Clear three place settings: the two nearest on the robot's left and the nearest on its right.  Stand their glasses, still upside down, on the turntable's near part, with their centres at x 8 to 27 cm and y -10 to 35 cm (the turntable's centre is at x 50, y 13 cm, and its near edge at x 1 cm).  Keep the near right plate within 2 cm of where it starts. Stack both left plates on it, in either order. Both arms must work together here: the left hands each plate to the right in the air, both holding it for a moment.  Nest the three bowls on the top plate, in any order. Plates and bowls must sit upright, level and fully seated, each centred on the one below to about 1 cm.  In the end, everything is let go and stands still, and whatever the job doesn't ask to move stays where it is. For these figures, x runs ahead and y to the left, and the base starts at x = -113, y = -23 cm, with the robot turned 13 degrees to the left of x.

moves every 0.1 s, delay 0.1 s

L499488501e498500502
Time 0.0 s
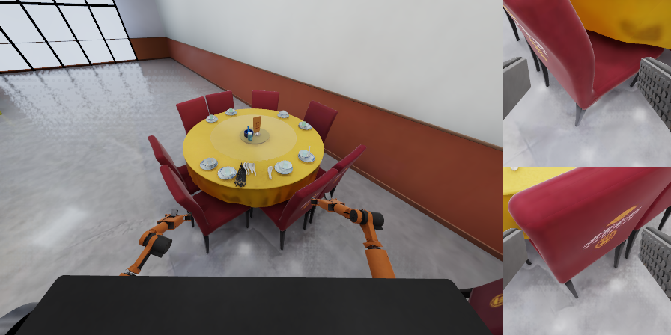C543 R602696392499568573600500502073e607652255 L408710377501569573600500498072e399654239 E500543

R496503498 L499465500e494499505
R495503498 L500449498e492499507
R497502499 L501458497e493499506
R498501499 L501483497e497499503
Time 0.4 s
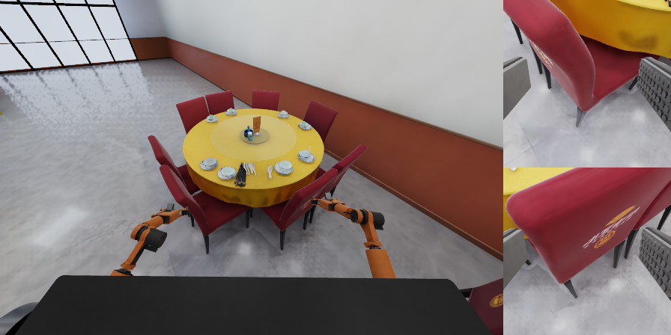C543 R602696392499568573600500502073e607652255 L407692377501569573600499499072e398654240 E500543

R498501499 L500499497
R498501500 L500503498
R498501500 L500502498
R498502499 L500502498
R498502499 L501502498
R498501499 L501502498
R498501500 L500502498
R498501500 L500503498
R498501499 L501503498
R498501499 L501502498
R498501499 L500502498
R498502499 L500502498
R498502499 L500502498
R499501500 L500503498
L500502499
hold
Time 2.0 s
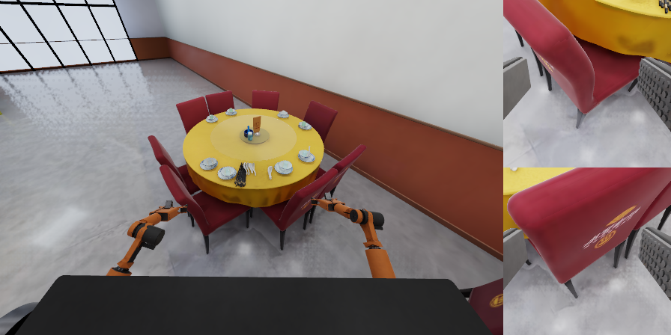C543 R601696392499568573600500502073e607652255 L407691377501569573600500499072e397654242 E500543

hold
B505500498
B510501498
B515501498
B518502497
B520502497
B520503497
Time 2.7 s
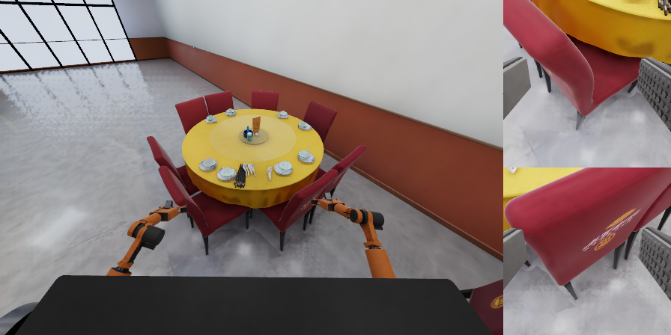C543 R597694391499568573600500502073e603651253 L403690376501569573600500499072e392653240 E500543

B520503498
B520503498
B520503497
B520503497
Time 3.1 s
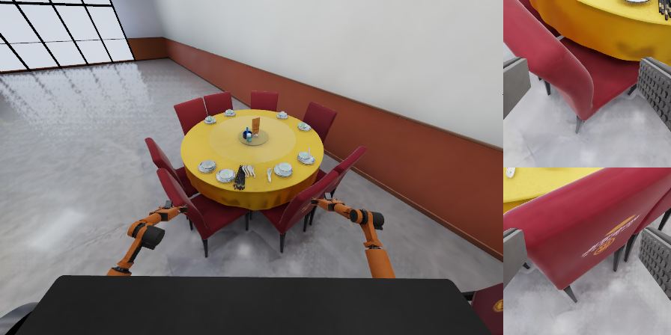C543 R597692391499568573600500502073e603649254 L403688377501569573600500498072e393650241 E500543

B520504497
B520504497
B520504497
B520503497
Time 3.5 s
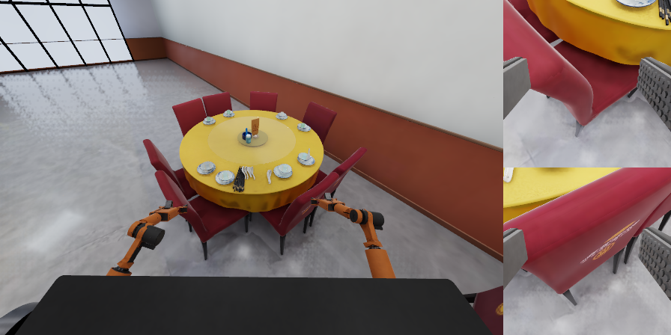C543 R598692392499568573600500502073e604649255 L404688377501569573600500499072e394650241 E500543

B520503498
B521503497
B521503497
B521504497
